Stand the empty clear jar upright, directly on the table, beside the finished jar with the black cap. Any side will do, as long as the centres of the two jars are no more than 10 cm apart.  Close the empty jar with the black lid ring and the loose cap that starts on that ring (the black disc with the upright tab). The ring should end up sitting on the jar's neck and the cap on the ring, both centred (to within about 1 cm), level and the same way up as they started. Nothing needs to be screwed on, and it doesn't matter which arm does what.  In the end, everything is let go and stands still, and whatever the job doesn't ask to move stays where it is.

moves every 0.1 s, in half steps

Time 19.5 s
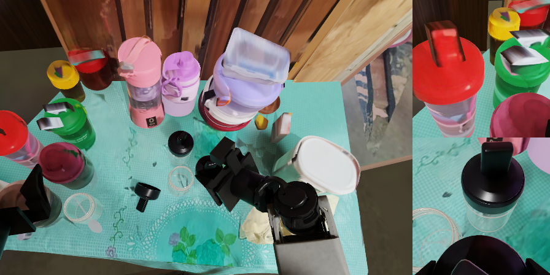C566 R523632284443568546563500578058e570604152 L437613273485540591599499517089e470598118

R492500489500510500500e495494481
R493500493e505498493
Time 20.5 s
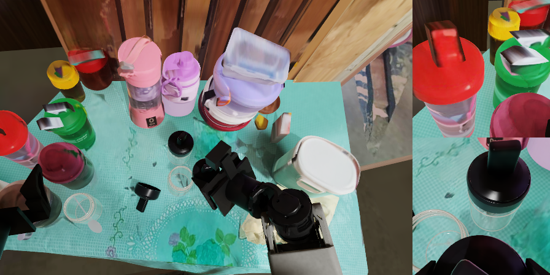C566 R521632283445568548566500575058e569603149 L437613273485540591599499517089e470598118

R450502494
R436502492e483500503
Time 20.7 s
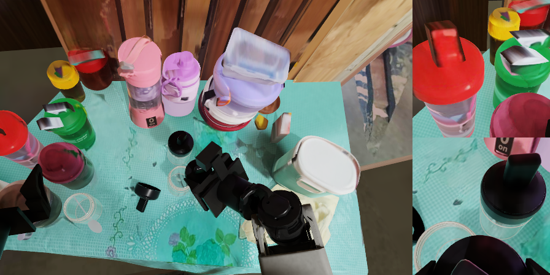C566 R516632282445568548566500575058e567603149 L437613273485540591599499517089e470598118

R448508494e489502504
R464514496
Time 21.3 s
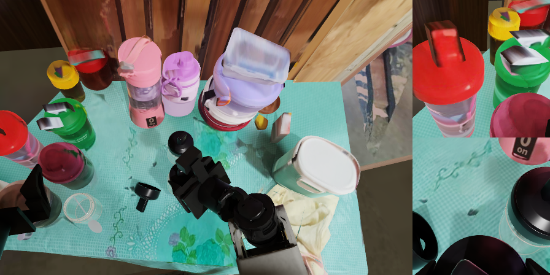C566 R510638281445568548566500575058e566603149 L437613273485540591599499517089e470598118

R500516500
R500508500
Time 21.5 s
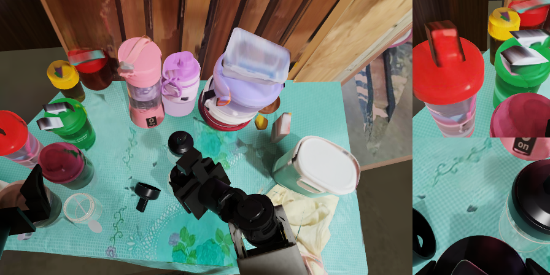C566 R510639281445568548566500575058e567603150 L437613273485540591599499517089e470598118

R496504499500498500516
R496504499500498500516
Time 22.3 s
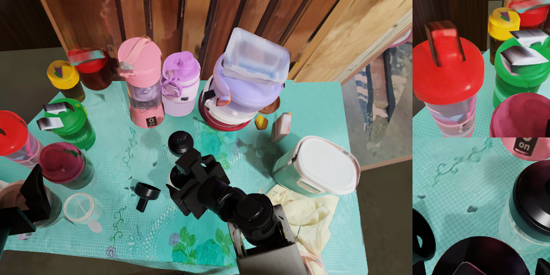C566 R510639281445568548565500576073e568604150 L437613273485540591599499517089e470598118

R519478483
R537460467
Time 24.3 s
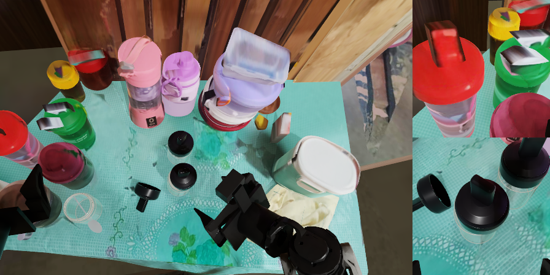C566 R524624268444568548565500576080e579599137 L437613273485540591599499517089e470598118

done
